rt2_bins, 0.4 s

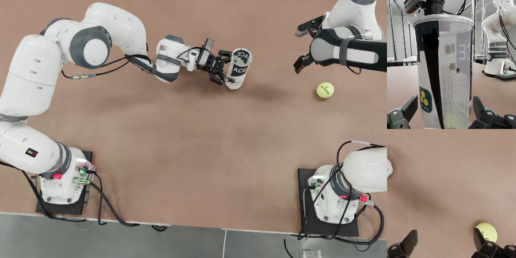R 415 -390 182, 0 -2 -100, 52 -85 1, 84. L 422 -138 97, -25 -97 -1, -97 25 0, 85. Camera -160 24 1071, 31 1 -95, 7 -100 1

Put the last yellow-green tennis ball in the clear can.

0 127 94 109 129 128 105 1 127 129 128 128 128 128 0
